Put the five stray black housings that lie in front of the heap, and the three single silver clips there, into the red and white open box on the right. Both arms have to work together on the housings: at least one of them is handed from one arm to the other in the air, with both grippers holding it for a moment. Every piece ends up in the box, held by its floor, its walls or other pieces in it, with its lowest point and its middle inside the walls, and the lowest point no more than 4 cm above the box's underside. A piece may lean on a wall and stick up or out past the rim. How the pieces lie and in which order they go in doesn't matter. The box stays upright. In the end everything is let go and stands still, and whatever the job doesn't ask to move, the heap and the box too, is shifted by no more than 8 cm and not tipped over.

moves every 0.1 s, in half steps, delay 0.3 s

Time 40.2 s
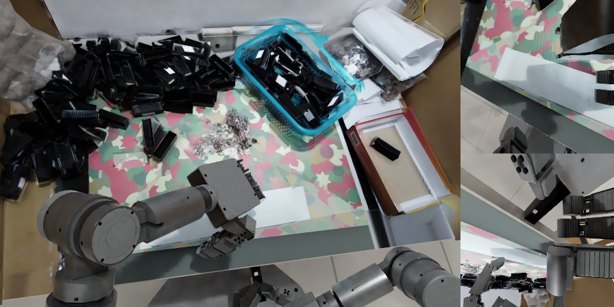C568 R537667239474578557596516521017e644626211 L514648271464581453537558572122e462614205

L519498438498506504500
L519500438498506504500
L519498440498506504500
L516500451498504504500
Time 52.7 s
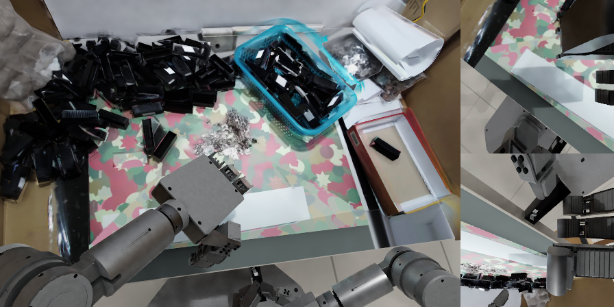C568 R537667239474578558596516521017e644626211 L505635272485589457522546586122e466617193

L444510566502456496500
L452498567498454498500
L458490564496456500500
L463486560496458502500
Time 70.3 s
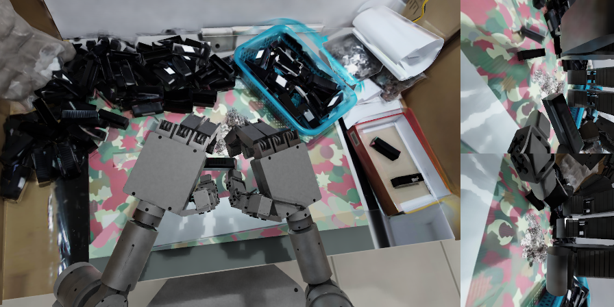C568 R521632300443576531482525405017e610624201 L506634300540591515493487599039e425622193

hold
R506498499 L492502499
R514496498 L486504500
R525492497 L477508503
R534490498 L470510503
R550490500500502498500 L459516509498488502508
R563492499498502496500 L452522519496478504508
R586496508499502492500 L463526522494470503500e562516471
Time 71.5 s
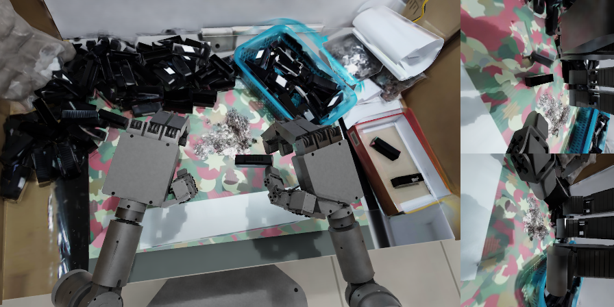C568 R541628301447579532481526405017e621626192 L493641304532593519474489596046e431623188

R621502516500508486500 L471510523481466508500
R621500514499508488500 L469506525481466508500
R619496514497510488500e515492478 L467502524479466510500
R621494514496512485500 L476512519483476504500
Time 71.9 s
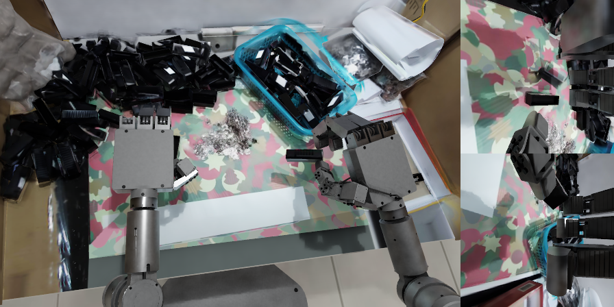C568 R568629305459584534478528406017e628626184 L486645310519597516449496586046e455621186

R615492511491512489500 L486526513490486501500
R619496512488514482500 L493516505496494504500
R617498512486514480500e463496528
R603506512488514481500e501504530
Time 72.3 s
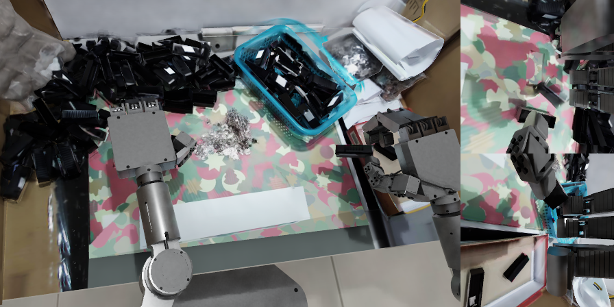C568 R595629308472589535474528407017e627624180 L480648314512599506432503573046e472614191

R595514511488514479500
R564526507491508487500
R538538504495504491500
R518524502496502496500
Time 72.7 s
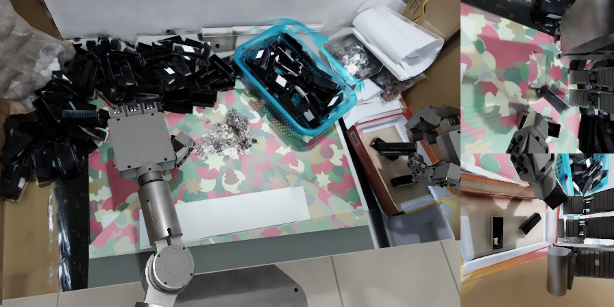C568 R619630310488595528468523408017e616623184 L479650314510599505431504572046e472613193

R504504500
hold
hold
hold
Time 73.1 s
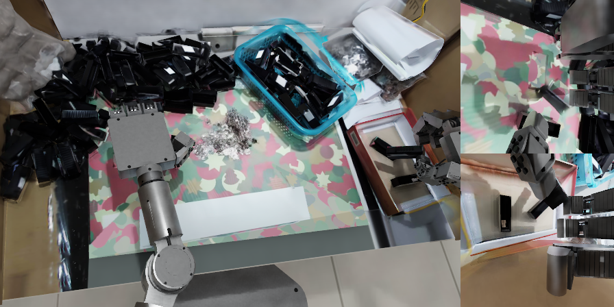C568 R626635311494597524466521408017e619623186 L479650314510599505431504572046e473613193

R500524504 L508504497500492500507
R497548506 L519508492500486500507
R498550502 L523508491500486500500
R500544500 L521506492500486500500
R500538500 L519508492500486500500
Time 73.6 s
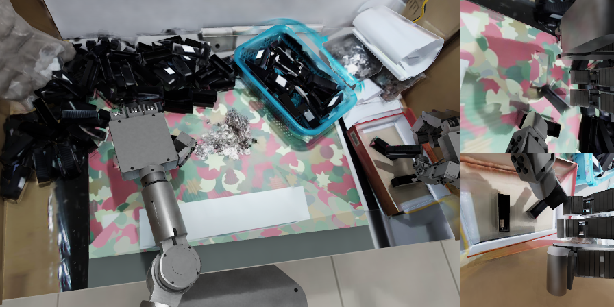C568 R626638312494597525466521409017e621624185 L480651314510599505428504569051e474612194

R500528500 L521506492502484500500
R502520500 L511520495500492500500
R500514500 L502530500
R500508500500500500523 L498528500
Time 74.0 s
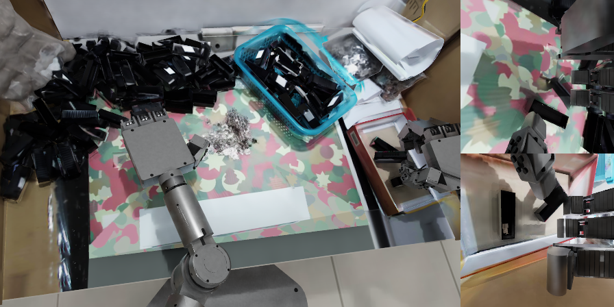C568 R625647312494597525466521408017e631624183 L485653312510599507421504561052e478608199

R500502500500500500523 L498522500
R500500500500500500508 L498516500e488498521
L500512500e488498519
R500492500 L500508502500498502462
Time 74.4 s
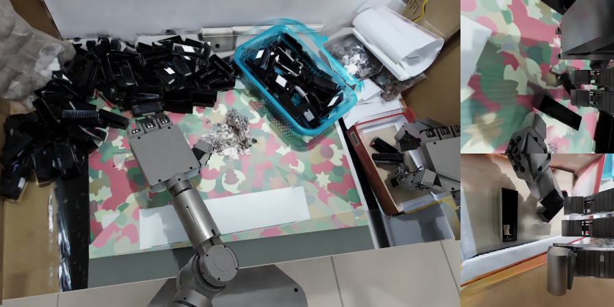C568 R626649312494597525466521408030e635625182 L487658312510599507420505559052e478606203

R500484500 L498508502500500502462
R500466498 L498508502502500500506
R500450500 L500510500
R500436500 L500506500
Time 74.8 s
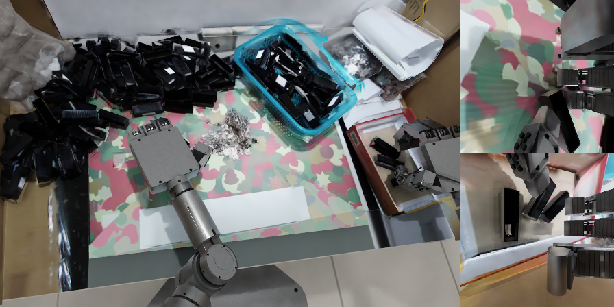C568 R626649312494597524467521408033e633624183 L486661312509599507419504559016e476605206

R500426500 L500504500
R468428500513492489518 L498504500
R435430503527482477518
R415446502531476477508 L500498498
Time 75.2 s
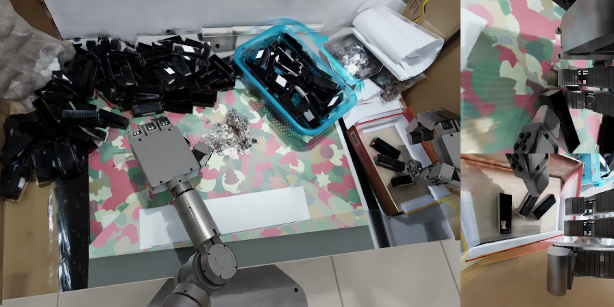C568 R626637312494597524467521408033e622624185 L486661313509599509419502559017e476605208

R407456503533474480500 L500490498
R400456509533472492500 L504468496500506498500
R394452512532470502500e690496576 L508448497502510496500
R412454516524472519500 L521452490507524491500
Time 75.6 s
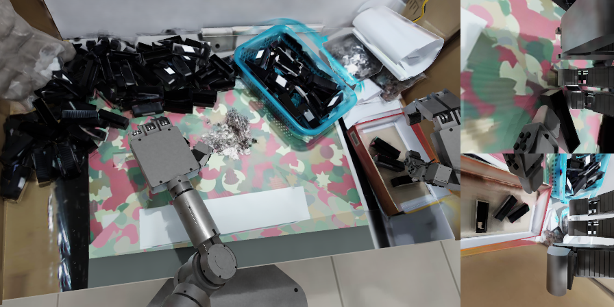C568 R611622313504590544483544412050e628624186 L486661312509599508419503559017e476605206

R429456520514476536500 L534466484511540489500
R446460518508482539500e527484578 L535478480511546489500e422556441
R454466515501486540500e488498549 L533486480512546487500
R452474511493488541500 L529480477512544487500
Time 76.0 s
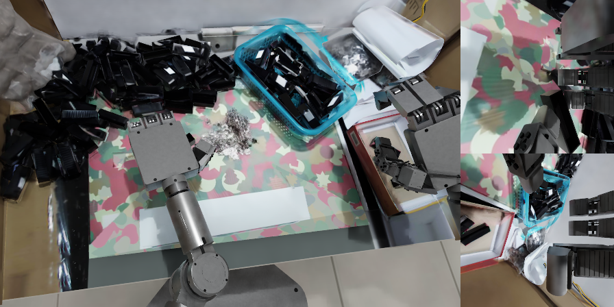C568 R590613315484579559496560420051e660623201 L489651311515598510429503570017e472612195

R451482506487490543500 L527472475511544489500
R436498497479492540500 L531462471508546487500
R423512485474492535500 L531456471505546491500
R411530470467494522500 L533456476505544491500
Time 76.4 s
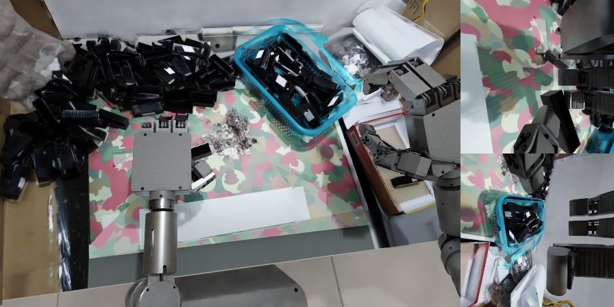C568 R579606318453570554487555418051e660621212 L497646306528595512457501590017e453622187

R402544460460496512500 L533460478505542493500
R399550454459496503500 L515478490504522498500
R401552450462498498500
R411548455468498498500e435498486
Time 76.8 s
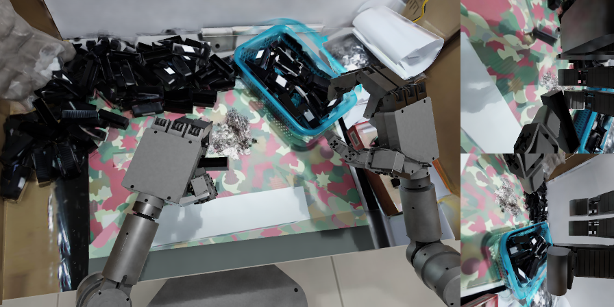C568 R562611314438569537481533407051e644626209 L505636300540591504490500600017e434623189

R422544463472498495500e462496514
R437536475481498494500
R444526481486498496500
R471514491494500497500
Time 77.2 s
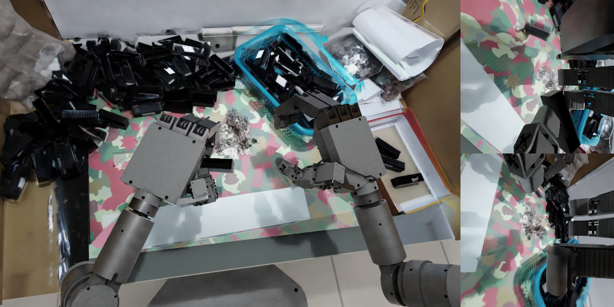C568 R542622304441579518482508402051e625627201 L506634300541591503496498600017e427622193

R492502497
hold
hold
hold
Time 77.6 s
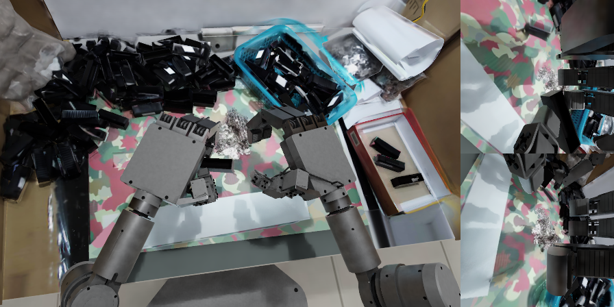C568 R533627301443582510484501401051e619626202 L506634300541591503496498600017e427622193

R489504491509506491500
R476510481516514482500
R472512477519516478500
R474510479521516478500
R469510490512510487500e459486489
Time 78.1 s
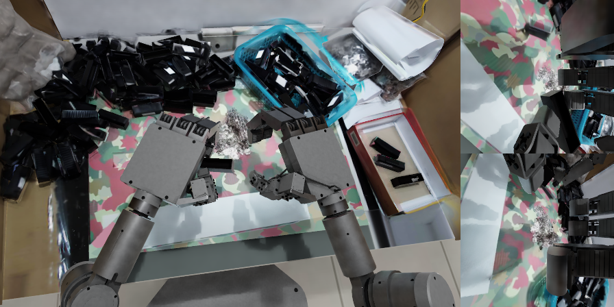C568 R531628300447583516480507402051e616626200 L506634300541591503496498600017e427622193

R466510502e462486498
R471508503
R480506502
R486504500
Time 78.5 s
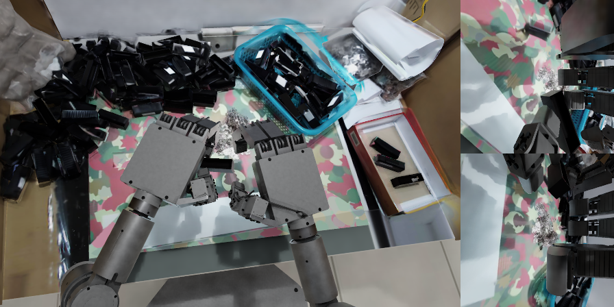C568 R524631296459587529473519406051e607623196 L506634300541591503496498600017e427622193

R490502501
R496502504500500500462
R499500506500500500462
R499498506500500500505
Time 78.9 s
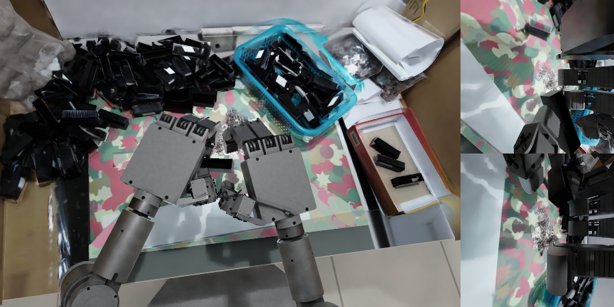C568 R520632297459587529473519406051e603622198 L506634300541591503496498600017e427622193

R501498506
R502500504e495498493
Re495498491
hold
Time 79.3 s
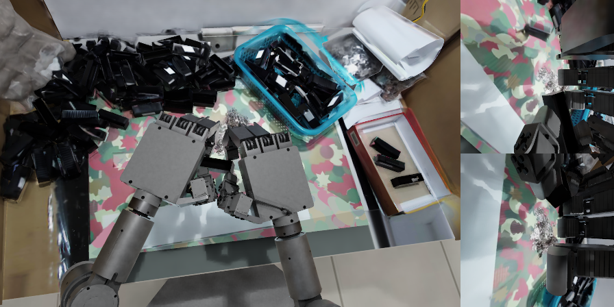C568 R520632298459587529473519406017e603621199 L506634300540591504496498600017e427622193

hold
hold
hold
L500500500500500498529
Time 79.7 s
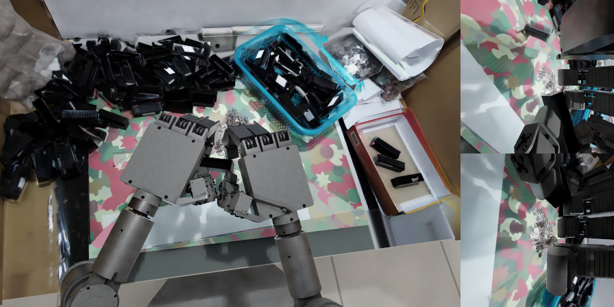C568 R520632298459587529473519406017e602621198 L506634300540592504496498600017e427622193

L500500500500500498528
L498498502500500502510
hold
hold
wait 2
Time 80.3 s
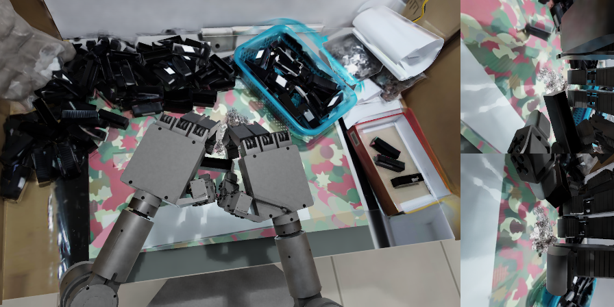C568 R520632298460587529473519406017e602621198 L506635299540592503496499600039e427622193

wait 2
R506498499 L494502501
R512496499 L488504501
R524492499 L476510501
R535490496 L468510502
R546490499500498498500 L446514512498498504540
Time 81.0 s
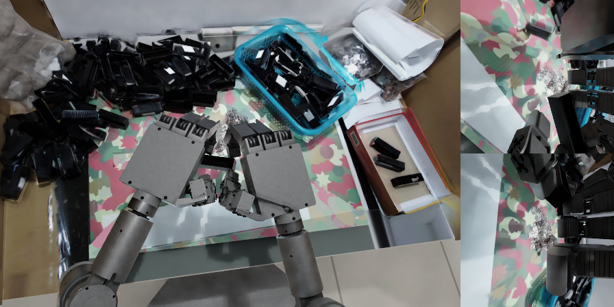C568 R521631298459586530473519406017e603621197 L505635299541591502496499600039e426622193

R556492506 L431520518495498507540
R573496516501500494500 L410526526486496515540
R588498524501500492500 L391532534480496520540
R599500532501500490500 L395516518468492514528e627524484
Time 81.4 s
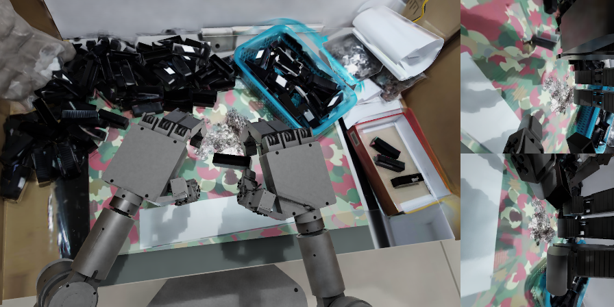C568 R529629299460587530473520406017e607623193 L496638301539592501496501600071e421621194

R605504532499500488500e545508493 L393512506461486520511
R608504527499500488500e571512510 L404504513463484522500
R606504520497498488500 L418484529469484521500
R609504513496500485500 L444494528478486514500
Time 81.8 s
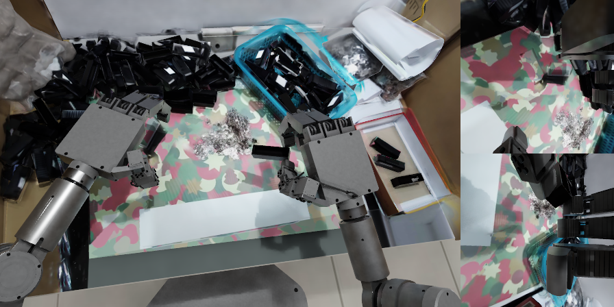C568 R550629305468590530474522406017e618625191 L474641307527595486490518598120e435624191

R610504505496500485500 L461514520485490510500e522484539
R612500503494502483500 L483512508491496505500
R614494507494504481500 L498502502
R608490521492504481500e622456558
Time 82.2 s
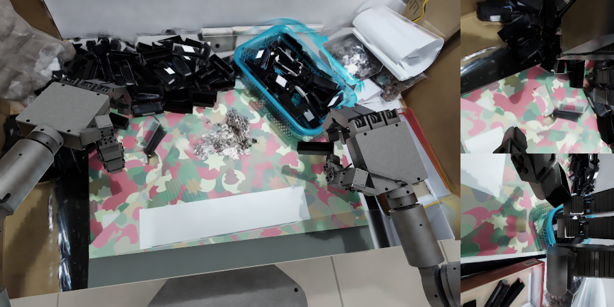C568 R574630308477593528477523405017e639627196 L458641311518593469476535590121e444620204

R607484532494506479500e615444570
R601482546496508481500
R595484553494508481500
R581490552496506483500
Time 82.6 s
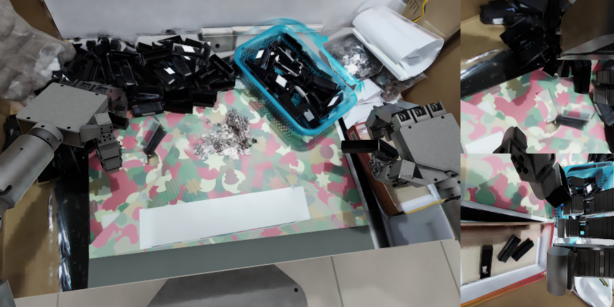C568 R598629311491597524477521405017e665620206 L457643312517593466474537589121e446619206

R569496548498506486500
R546514536499504490500
R529530524499502494500
R515520512
